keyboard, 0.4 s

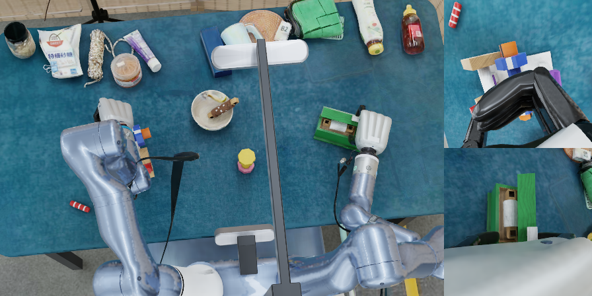R 358 1374 576, -29 83 48, 28 -41 87, 51, tips -8 88 125, -23 128 146, -25 79 89, -39 79 74, -58 82 68. L -282 1335 543, -14 99 -8, -8 7 99, 34, tips 4 94 123, 24 122 145, 24 77 86, 39 75 74, 56 75 66. Camera 1474, 0 94 35, 100 0 0

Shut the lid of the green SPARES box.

R> f10 s4 i9 q3 j2 x2 L> z6
